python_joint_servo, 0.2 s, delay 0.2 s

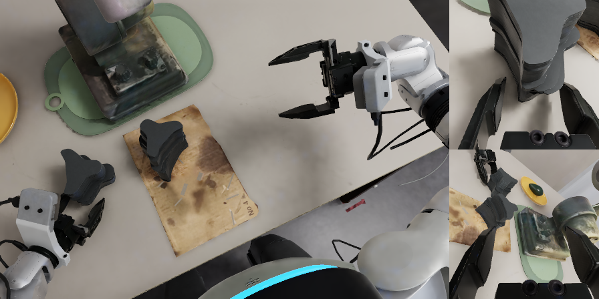R joints -47 -76 69 24 72 -63 68, 279 -145 204, 20 97 -16, 75 -5 65, 69. L joints 5 60 -12 -1 -42 12 -30, 293 195 22, 66 -53 -53, -62 -79 1, 53. Camera 75 24 681, 30 -12 -95, -38 -92 0
right.servo_j([-0.828, -1.327, 1.211, 0.424, 1.255, -1.095, 1.183])
right.gripper.move(0.069)
left.servo_j([0.079, 1.041, -0.208, -0.018, -0.731, 0.217, -0.525])
left.gripper.move(0.053)

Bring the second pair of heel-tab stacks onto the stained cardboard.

right.gripper.move(0.070)
left.servo_j([0.059, 1.026, -0.232, 0.000, -0.713, 0.221, -0.509])
left.gripper.move(0.000)
